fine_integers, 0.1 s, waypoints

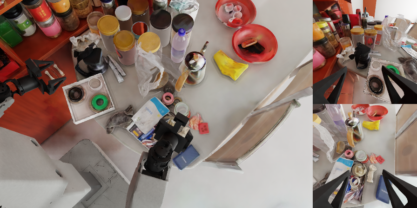R 508 -190 175, 71 19 -68, 24 -97 -2, 81. L 330 302 165, 93 -8 -35, -9 -100 -1, 89. Camera 319 -269 1040, 21 22 -95, 71 -70 0
50803,-19020,17506,-27555,-3259,-12046,8090,32987,30217,16516,25384,-1169,17674,8897

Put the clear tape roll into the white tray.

52994,-18710,17229,-28812,-4554,-9441,8102,29257,31582,15618,25487,-1034,17476,8897
